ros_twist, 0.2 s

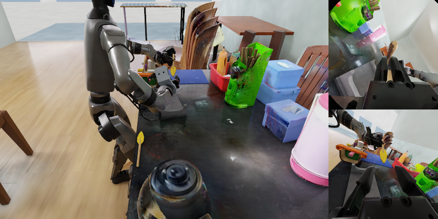R 229 -137 152, 54 84 3, 76 -50 40, 46. L 298 3 177, 24 -97 9, -48 -3 88, 7. Camera -124 -886 519, 33 78 -54, 92 -39 0

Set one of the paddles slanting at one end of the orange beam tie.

right_twist: {linear: {x: 0.041, y: 0.061, z: 0.004}, angular: {x: 0.00, y: 0.00, z: 0.00}}
right_gripper: {position: 0.046}
left_twist: {linear: {x: 0.000, y: 0.000, z: 0.000}, angular: {x: 0.00, y: 0.00, z: 0.00}}
left_gripper: {position: 0.000}
